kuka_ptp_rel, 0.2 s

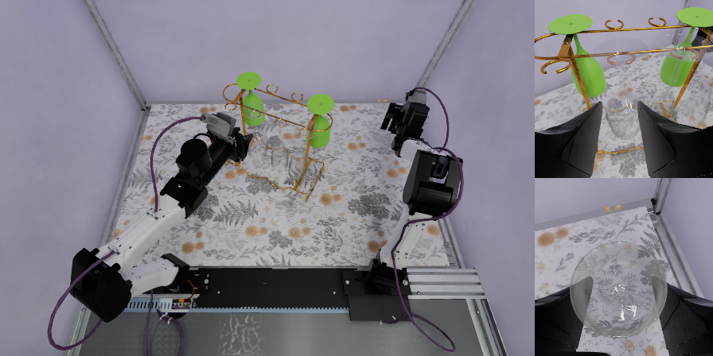R joints -15 116 74 22 0 0, 556 -448 124, 91 -23 -34, -25 -97 0, 70. L joints -31 64 50 16 0 -1, 342 95 312, 86 -51 3, -51 -86 -1, 40. Camera -169 19 940, 50 1 -86, 1 -100 -1

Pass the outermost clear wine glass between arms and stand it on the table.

R: PTP_REL {A1 -0.01, A2 0.11, A3 -0.38, A4 1.47, A5 0.07, A6 0.03}
R: GRIP(57.6)
L: PTP_REL {A1 -0.07, A2 0.01, A3 -0.02, A4 0.03, A5 -0.07, A6 0.00}
L: GRIP(39.9)
